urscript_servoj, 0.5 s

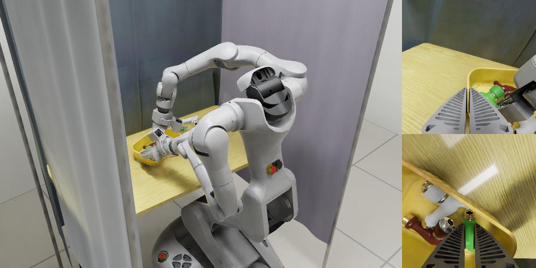R joints 29 2 -126 -62 -59 52 0, 524 95 21, 8 21 -97, -80 60 6, 19. L joints 91 -5 17 -138 -18 55 42, 516 169 61, 81 18 -56, 27 -96 9, 4. Camera -848 954 1235, 63 -53 -56, -64 -77 0
servoj([0.5132, 0.0308, -2.1993, -1.0866, -1.0300, 0.9001, -0.0077]) # right
rq_move(215) # right
servoj([1.5950, -0.0934, 0.2924, -2.4031, -0.3075, 0.9541, 0.7386]) # left
rq_move(246) # left

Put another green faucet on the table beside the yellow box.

servoj([0.5371, 0.0268, -2.1902, -1.0897, -1.0215, 0.9207, -0.0134]) # right
rq_move(255) # right
rq_move(255) # left
